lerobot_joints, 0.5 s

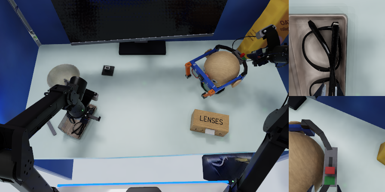R joints -26 131 134 -67 -39 -46, 517 -438 206, 58 41 -71, 51 -86 -8, 26. L joints -10 103 68 -50 -2 11, 325 240 39, 6 1 -100, -39 -92 -3, 14. Camera -4 -5 864, 46 -1 -89, -2 -100 0
{"right_j1.pos": -25.6, "right_j2.pos": 131.3, "right_j3.pos": 133.6, "right_j4.pos": -67.2, "right_j5.pos": -39.0, "right_j6.pos": -46.1, "right_grip.pos": 29, "left_j1.pos": -10.3, "left_j2.pos": 102.7, "left_j3.pos": 67.6, "left_j4.pos": -50.2, "left_j5.pos": -1.6, "left_j6.pos": 10.7, "left_grip.pos": 16}

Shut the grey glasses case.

{"right_j1.pos": -25.6, "right_j2.pos": 131.3, "right_j3.pos": 133.6, "right_j4.pos": -67.2, "right_j5.pos": -39.0, "right_j6.pos": -46.1, "right_grip.pos": 30, "left_j1.pos": -8.9, "left_j2.pos": 92.9, "left_j3.pos": 70.7, "left_j4.pos": -57.4, "left_j5.pos": 2.4, "left_j6.pos": 11.6, "left_grip.pos": 0}
